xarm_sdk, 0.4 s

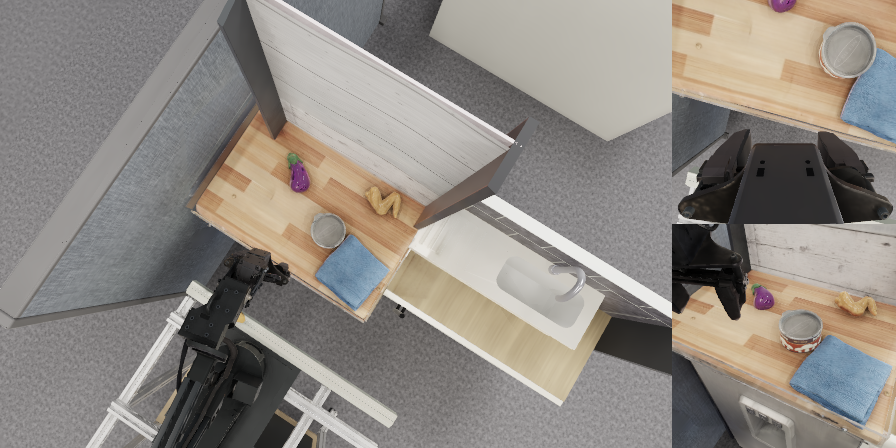R 188 55 137, 21 7 -97, 28 -96 -1, 51. Camera 252 -48 828, 8 6 -99, 55 -83 0
arm.set_servo_cartesian([187.5, 54.9, 136.6, -179.3, -12.8, 16.4])
arm.set_gripper_position(850)

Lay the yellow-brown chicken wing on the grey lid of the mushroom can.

arm.set_servo_cartesian([213.4, 42.7, 127.8, -180.4, -14.3, 21.3])
